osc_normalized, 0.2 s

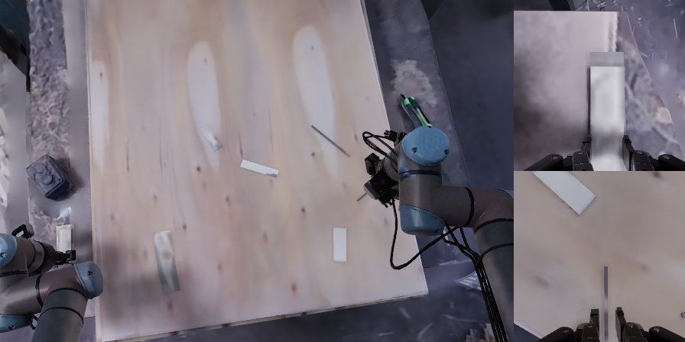R 588 -323 143, 1 0 -100, 86 51 0, 20. L 520 533 19, 0 0 -100, 0 100 0, 35. Camera 392 17 1141, 26 -4 -96, -14 -99 0

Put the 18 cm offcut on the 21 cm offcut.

[-0.001, 0.002, -0.072, 0.000, 0.000, 0.000, 0.54, -0.004, 0.000, 0.256, 0.000, 0.000, 0.000, -0.37]
